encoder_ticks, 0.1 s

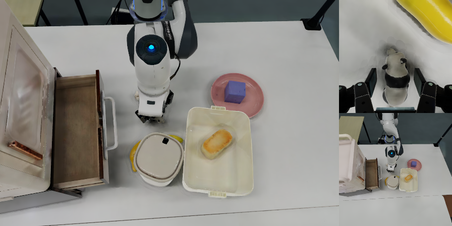R joints -1 32 8 -93 -5 126 -31, 686 64 19, 0 0 -100, 65 -76 0, 60. Camera 1023 96 746, -43 2 -90, -1 100 3
2036,2411,2135,992,1988,3477,1692,60

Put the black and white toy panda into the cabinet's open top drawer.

2036,2411,2135,993,1988,3477,1692,18
